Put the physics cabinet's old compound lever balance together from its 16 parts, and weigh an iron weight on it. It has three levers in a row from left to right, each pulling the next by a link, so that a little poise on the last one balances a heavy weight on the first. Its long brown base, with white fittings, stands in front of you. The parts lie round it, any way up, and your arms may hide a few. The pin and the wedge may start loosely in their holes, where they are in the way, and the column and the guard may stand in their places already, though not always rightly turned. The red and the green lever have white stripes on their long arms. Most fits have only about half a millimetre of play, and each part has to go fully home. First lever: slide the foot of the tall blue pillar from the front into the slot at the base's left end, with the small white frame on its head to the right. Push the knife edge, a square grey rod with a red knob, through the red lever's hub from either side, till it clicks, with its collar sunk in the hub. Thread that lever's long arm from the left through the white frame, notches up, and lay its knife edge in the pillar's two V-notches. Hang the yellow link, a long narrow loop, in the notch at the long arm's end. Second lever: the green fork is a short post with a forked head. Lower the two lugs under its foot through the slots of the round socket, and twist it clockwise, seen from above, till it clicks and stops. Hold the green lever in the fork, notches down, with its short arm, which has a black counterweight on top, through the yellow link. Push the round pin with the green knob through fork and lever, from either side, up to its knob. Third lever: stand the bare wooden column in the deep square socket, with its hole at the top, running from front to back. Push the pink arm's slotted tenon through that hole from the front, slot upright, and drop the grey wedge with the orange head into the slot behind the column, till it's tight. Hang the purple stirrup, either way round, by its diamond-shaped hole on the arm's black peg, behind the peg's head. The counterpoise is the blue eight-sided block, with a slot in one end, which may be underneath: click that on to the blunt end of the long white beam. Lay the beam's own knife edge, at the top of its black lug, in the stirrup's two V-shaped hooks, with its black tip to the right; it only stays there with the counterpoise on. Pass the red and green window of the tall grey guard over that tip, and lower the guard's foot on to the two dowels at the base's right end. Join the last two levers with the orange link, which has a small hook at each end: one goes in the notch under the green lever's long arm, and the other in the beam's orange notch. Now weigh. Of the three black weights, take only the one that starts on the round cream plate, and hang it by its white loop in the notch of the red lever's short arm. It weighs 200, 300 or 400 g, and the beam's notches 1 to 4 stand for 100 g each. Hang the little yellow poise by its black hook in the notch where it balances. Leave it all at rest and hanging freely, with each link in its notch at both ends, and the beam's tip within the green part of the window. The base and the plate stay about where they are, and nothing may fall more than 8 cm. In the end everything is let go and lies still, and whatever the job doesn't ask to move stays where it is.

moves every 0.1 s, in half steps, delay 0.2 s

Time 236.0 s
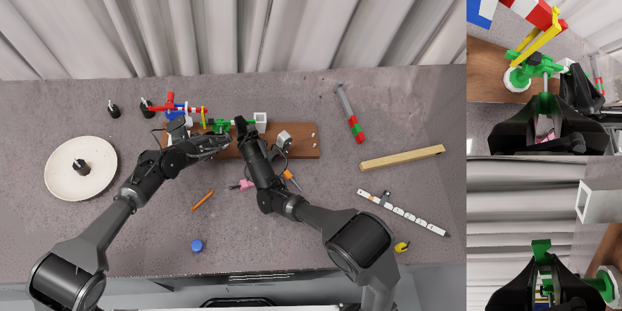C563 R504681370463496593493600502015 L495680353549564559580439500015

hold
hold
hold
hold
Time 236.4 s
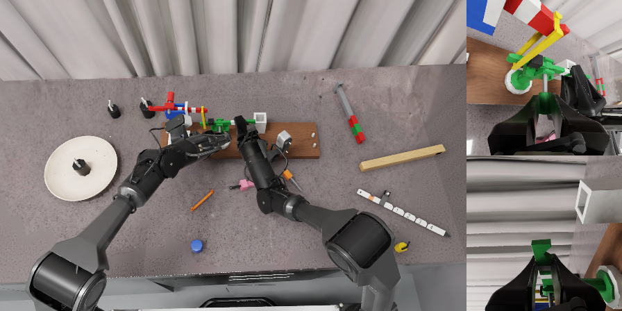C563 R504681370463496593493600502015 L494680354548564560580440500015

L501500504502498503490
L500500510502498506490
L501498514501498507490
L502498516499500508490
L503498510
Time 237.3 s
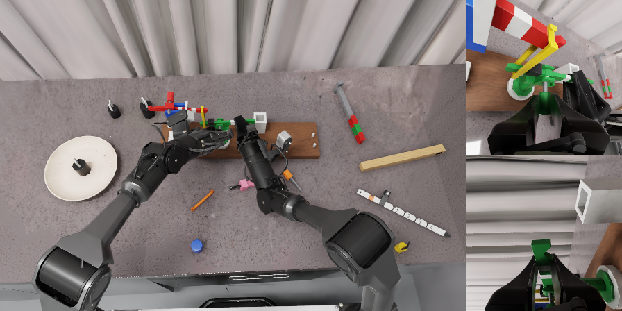C563 R504681370463496593493600502015 L494680356545566560583444499015

R500500500500500500514
R500498500500500500514
R500498500500500500511
hold
hold
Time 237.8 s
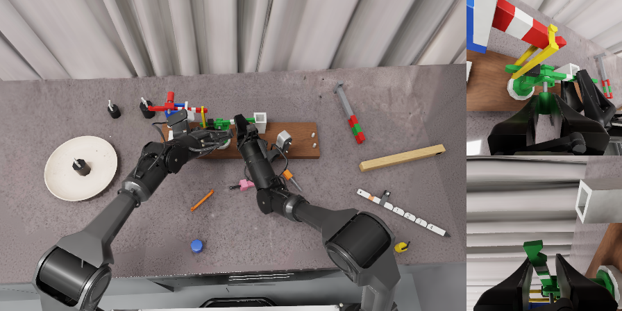C563 R504681370463496593493600502028 L494680357545566560583444500015

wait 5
R501502492
R503502485
R510504467
R512500454
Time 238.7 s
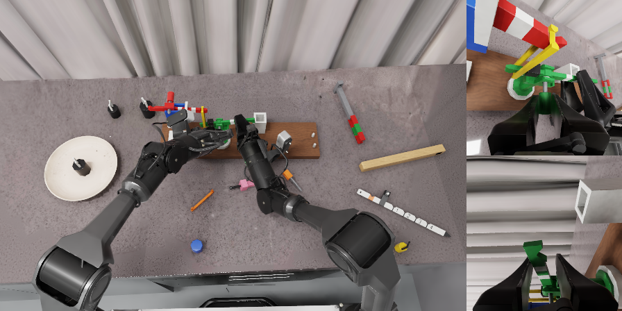C563 R504682370463496593493600502028 L494680356545566560583444500015

R510498464
R510498467
R510500467500500503500
R512502467
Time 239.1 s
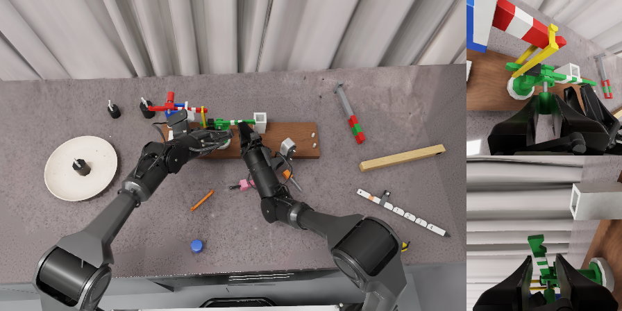C563 R506682365463496593494600502028 L494680356545566560583444500015

R509502475
R503502485 L500500500501500507490
R499502493 L500500500500500513490
R499502496 L500500503501498517490
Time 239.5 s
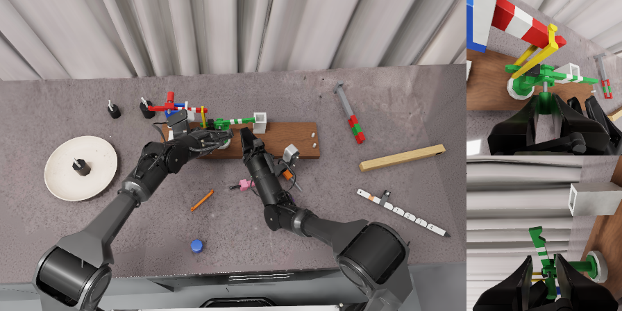C563 R508681360463496593494600502028 L494680356545567560583445500015

R500504497 L498500504501498520490
R500504497 L498500507500498523490
R499504498 L497500510501498527490
L496500511501498520490
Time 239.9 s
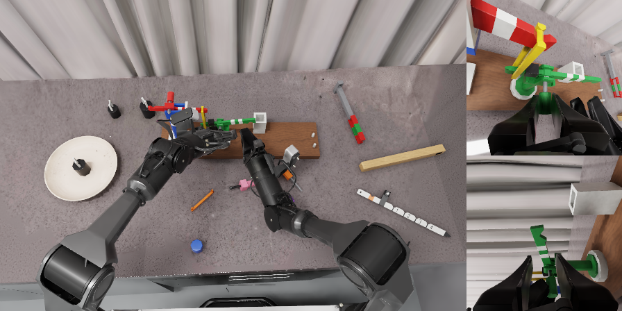C563 R508681360463496593494600502028 L494681356538571560588453500015

L496500514502498512490
L495500517
L496500518
L495500519
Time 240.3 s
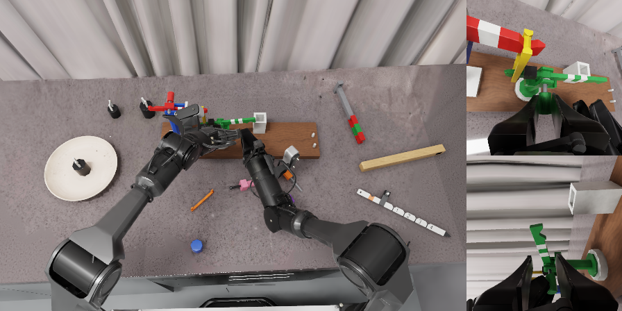C563 R508681360463495593493600502028 L495681357531574559592461500015

L495498519
L495498519
L495498519
L495498519506500501490
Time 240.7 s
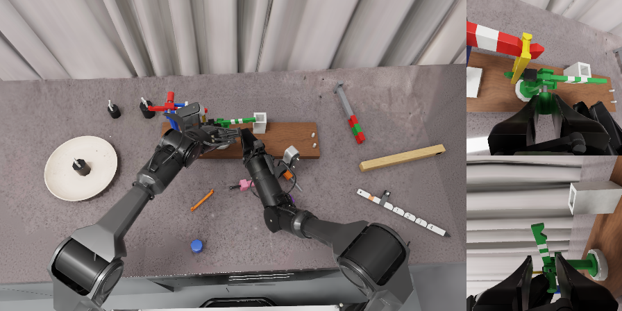C563 R508681360463495593493600502028 L495681358530575558593462501015

L496500518507500499490
L496498518507500499490
L496498518507500499490
L498498517507500499490
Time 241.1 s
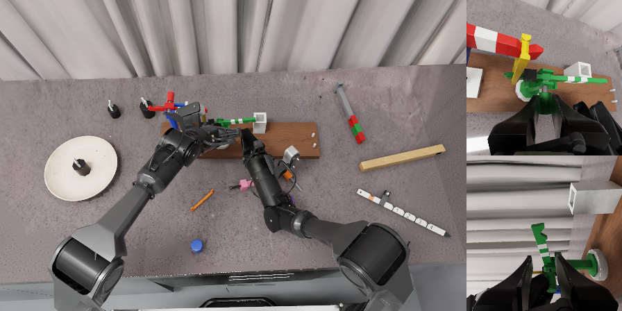C563 R508681360463495593493600502028 L495681358530576558593463500015

L500498516506500498490
L500498516506500498490
L500498516
L500498516506498498490
